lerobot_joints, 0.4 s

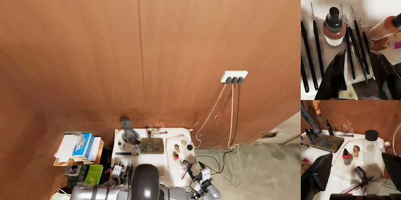R joints 15 -15 -70 -38 23 47 79, 171 -281 184, 90 37 -25, 37 -93 -6, 80. L joints -28 117 -98 -50 -77 -24 13, 141 174 64, 54 -35 -76, -25 -93 26, 34. Camera -54 -10 1087, 65 1 -76, 1 -100 0
{"right_j1.pos": 14.6, "right_j2.pos": -14.8, "right_j3.pos": -69.9, "right_j4.pos": -38.1, "right_j5.pos": 22.6, "right_j6.pos": 46.7, "right_j7.pos": 79.4, "right_grip.pos": 100, "left_j1.pos": -27.6, "left_j2.pos": 117.4, "left_j3.pos": -97.5, "left_j4.pos": -50.2, "left_j5.pos": -77.5, "left_j6.pos": -24.2, "left_j7.pos": 12.9, "left_grip.pos": 43}

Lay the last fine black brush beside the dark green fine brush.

{"right_j1.pos": 14.6, "right_j2.pos": -14.8, "right_j3.pos": -69.9, "right_j4.pos": -38.1, "right_j5.pos": 22.6, "right_j6.pos": 46.7, "right_j7.pos": 79.4, "right_grip.pos": 100, "left_j1.pos": -26.4, "left_j2.pos": 117.4, "left_j3.pos": -98.7, "left_j4.pos": -50.5, "left_j5.pos": -77.2, "left_j6.pos": -24.2, "left_j7.pos": 12.4, "left_grip.pos": 44}
